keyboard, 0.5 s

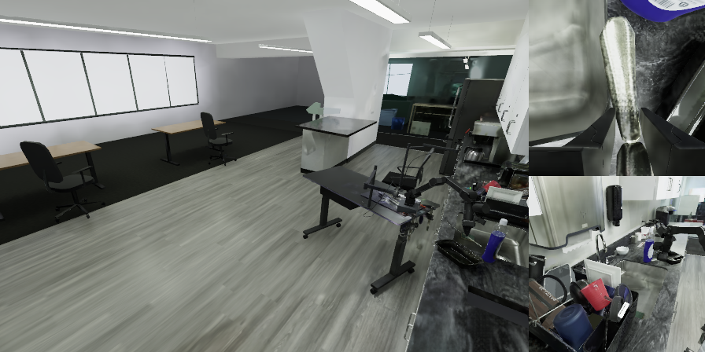R 1259 948 1352, -11 91 -39, -59 -38 -71, 16. Camera 1180, 0 38 92, 100 0 0

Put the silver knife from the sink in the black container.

> a116 r55 w18 k3 e14 j8 x16
